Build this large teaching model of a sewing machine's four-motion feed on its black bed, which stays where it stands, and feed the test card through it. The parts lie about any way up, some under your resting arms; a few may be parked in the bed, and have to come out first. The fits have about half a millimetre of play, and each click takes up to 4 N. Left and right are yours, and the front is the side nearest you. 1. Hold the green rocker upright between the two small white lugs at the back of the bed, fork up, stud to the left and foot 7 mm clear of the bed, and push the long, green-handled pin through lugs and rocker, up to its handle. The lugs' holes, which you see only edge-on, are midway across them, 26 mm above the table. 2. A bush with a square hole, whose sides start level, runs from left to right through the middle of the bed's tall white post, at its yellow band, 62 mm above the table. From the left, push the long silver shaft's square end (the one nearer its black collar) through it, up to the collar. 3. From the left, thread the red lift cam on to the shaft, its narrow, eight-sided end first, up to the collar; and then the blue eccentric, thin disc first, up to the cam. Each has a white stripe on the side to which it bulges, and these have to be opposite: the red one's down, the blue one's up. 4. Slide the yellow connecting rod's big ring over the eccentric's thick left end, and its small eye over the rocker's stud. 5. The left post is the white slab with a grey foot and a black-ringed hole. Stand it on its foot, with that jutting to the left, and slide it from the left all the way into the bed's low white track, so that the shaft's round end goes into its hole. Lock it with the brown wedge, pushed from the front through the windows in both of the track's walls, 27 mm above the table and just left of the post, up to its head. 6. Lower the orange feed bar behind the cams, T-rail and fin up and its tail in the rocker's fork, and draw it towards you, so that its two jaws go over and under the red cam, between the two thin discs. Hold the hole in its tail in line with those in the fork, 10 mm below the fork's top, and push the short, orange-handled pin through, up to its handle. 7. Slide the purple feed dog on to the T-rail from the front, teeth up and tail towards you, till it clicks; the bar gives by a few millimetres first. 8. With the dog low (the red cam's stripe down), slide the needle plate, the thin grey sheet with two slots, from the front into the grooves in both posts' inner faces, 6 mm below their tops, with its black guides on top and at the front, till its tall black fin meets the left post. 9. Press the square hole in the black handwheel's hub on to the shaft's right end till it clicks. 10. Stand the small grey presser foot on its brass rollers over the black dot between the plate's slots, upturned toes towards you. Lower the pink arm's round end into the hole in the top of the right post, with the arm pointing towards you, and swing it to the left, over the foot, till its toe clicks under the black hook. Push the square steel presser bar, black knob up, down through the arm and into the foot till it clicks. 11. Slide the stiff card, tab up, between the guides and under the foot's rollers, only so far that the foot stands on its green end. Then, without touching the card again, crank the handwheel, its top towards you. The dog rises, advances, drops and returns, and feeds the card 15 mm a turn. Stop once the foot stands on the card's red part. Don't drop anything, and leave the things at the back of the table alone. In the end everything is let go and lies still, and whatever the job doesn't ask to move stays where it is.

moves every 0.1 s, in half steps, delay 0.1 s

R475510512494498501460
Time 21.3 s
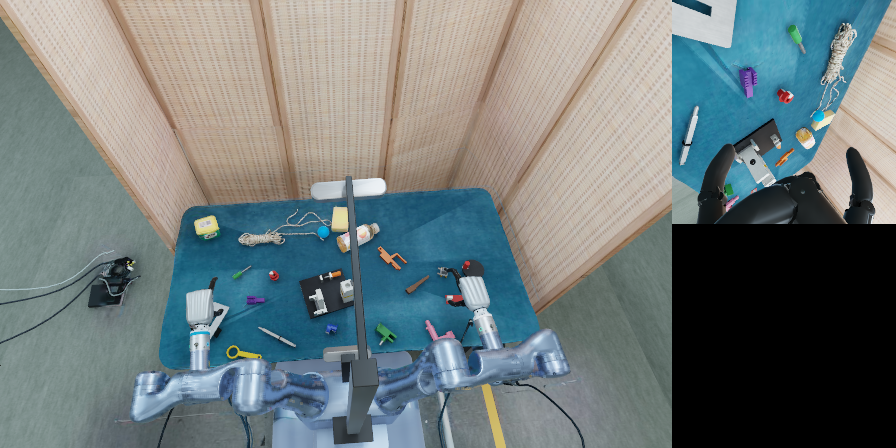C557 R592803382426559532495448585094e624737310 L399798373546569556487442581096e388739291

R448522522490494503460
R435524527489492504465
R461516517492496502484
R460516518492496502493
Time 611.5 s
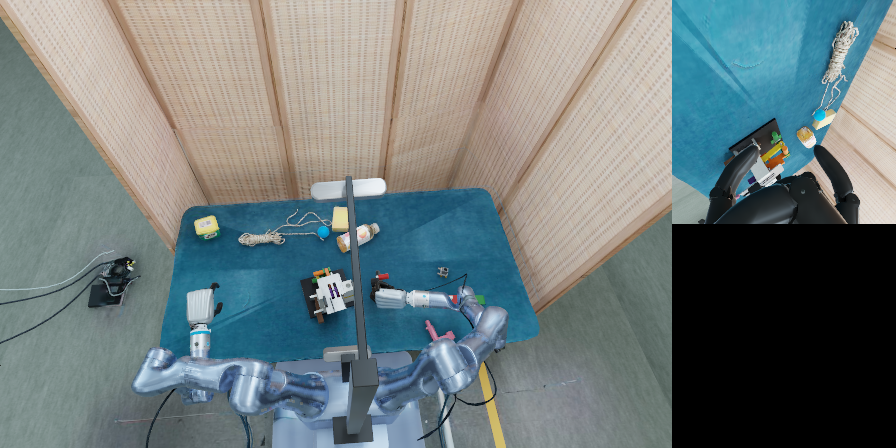C557 R535830395485581556406506466010e604763333 L399799373547569556488443581049e389739305

R487506498499500507495
R488508500499502507495
R485506497
R489504497
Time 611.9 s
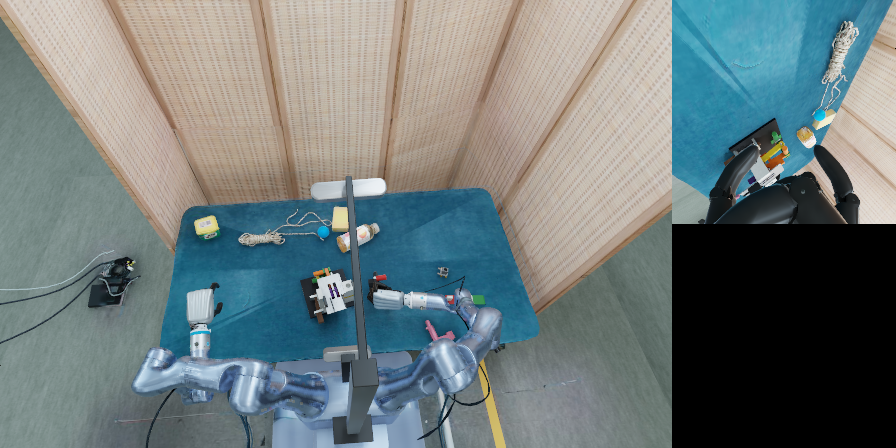C557 R533832395482581556406503466010e601766333 L399799373547569556488443581049e389739305

hold
hold
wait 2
R508468502
R515436506
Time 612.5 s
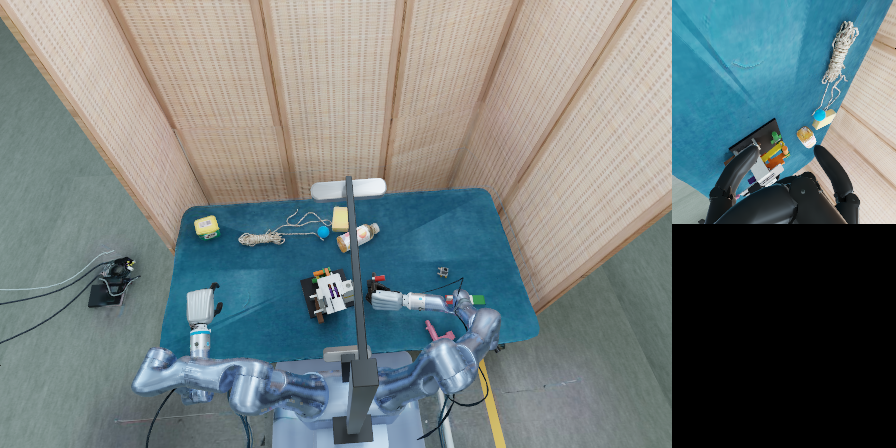C557 R532830394481581556406502466010e602765332 L399799373547569556488443581049e389739305

R515436515490512506495
R507452517480524509495
R497468515476528511495
R495480516476530511495
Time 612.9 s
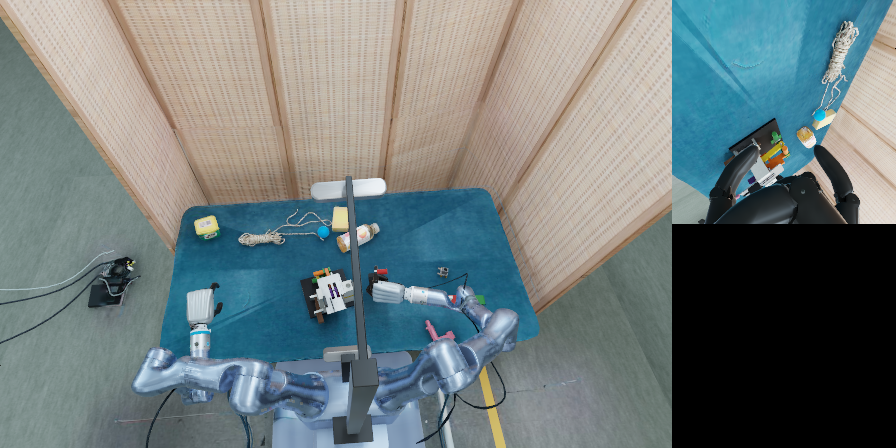C557 R532820396482585550403494476010e609759330 L399799373547569556488443581049e389739305

R492486514476528511495
R491488512475528512495
R492488514475530512495
R492488514475530512495
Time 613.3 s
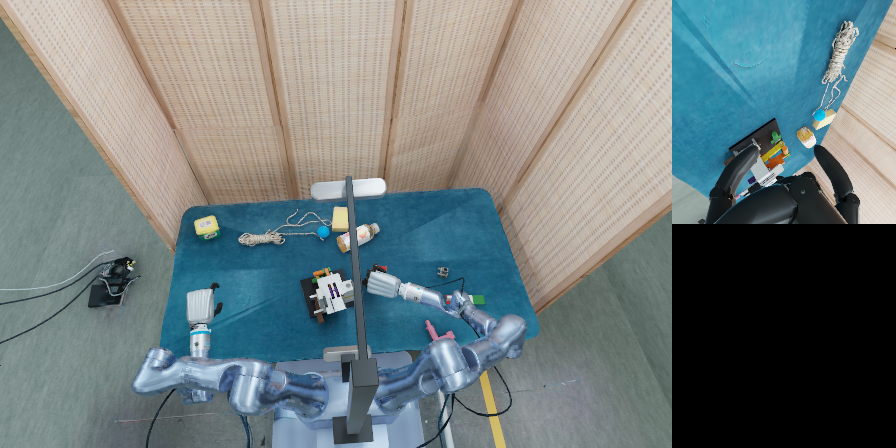C557 R530816398483591537402482498010e612758325 L399799373547569556488443581049e389739305

R492488514476528514495
R489488513476528514495
R488488511475528512495
R487486510473528513495
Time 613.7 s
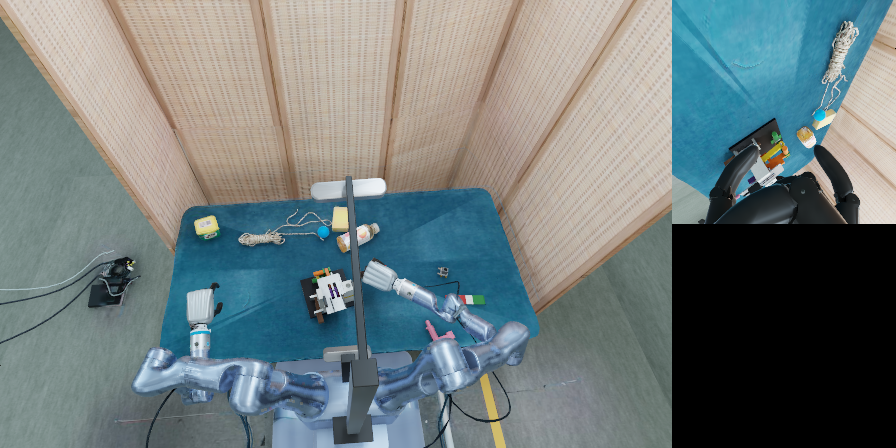C557 R527813401480595522406474524010e612761321 L399799373547569556488443581049e389739305

R488488511473528513495
R488488511475528512495
R488488511475528512495
R488488511474528515495
